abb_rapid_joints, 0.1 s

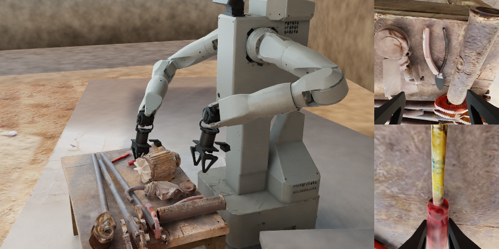R joints -56 -36 90 91 57 31 60, 552 -65 26, 21 3 -98, -15 99 0, 22. L joints 18 86 -47 -125 -55 -32 53, 400 369 165, 24 2 -97, -8 100 0, 67. Camera 959 1764 889, -32 -88 -34, -94 34 0
T_ROB_R: MoveAbsJ [-55.9,-36.0,89.6,91.2,56.5,30.8,59.7], vmax, fine, tool0;
T_ROB_R: g_MoveTo 22.4;
T_ROB_L: MoveAbsJ [18.1,85.8,-47.3,-125.4,-54.8,-32.2,53.3], vmax, fine, tool0;
T_ROB_L: g_MoveTo 67.5;

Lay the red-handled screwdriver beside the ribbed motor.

T_ROB_R: MoveAbsJ [-55.5,-35.4,89.5,90.3,56.4,30.0,60.0], vmax, fine, tool0;
T_ROB_R: g_MoveTo 0.0;
T_ROB_L: MoveAbsJ [18.3,85.6,-47.2,-125.6,-54.3,-32.3,54.4], vmax, fine, tool0;
T_ROB_L: g_MoveTo 69.1;
